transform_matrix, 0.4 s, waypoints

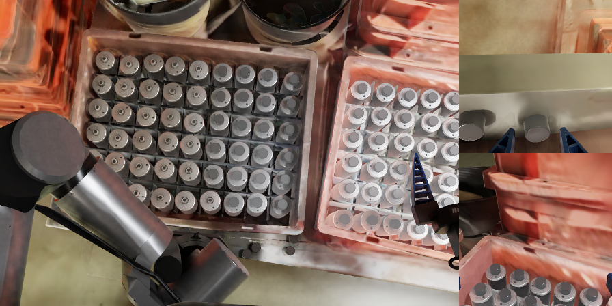R 339 -318 229, 93 25 -27, 27 -96 2, 101. L 209 64 25, 25 13 -96, -1 99 13, 29. Camera 180 -12 1020, 17 1 -98, 7 -100 0
right matrix: 0.257 0.266 0.929 0.339 0.090 -0.964 0.251 -0.318 0.962 0.019 -0.272 0.229; gripper: 0.101
left matrix: -0.969 -0.007 0.245 0.209 0.026 0.991 0.131 0.064 -0.244 0.134 -0.961 0.025; gripper: 0.029

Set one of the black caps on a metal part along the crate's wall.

left matrix: -0.970 -0.003 0.245 0.210 0.029 0.991 0.129 0.065 -0.243 0.133 -0.961 0.017
